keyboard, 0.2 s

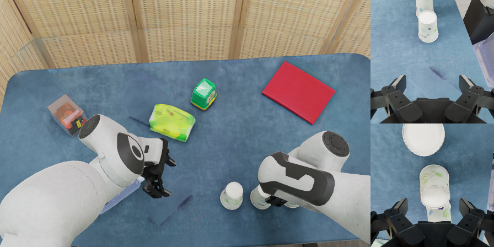R 253 1011 356, -25 97 4, -13 0 -99, 83. L -46 968 364, 54 84 -7, -13 0 -99, 85. Camera 1121, 0 87 49, 100 0 0

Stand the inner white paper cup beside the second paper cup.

R> r22 z2
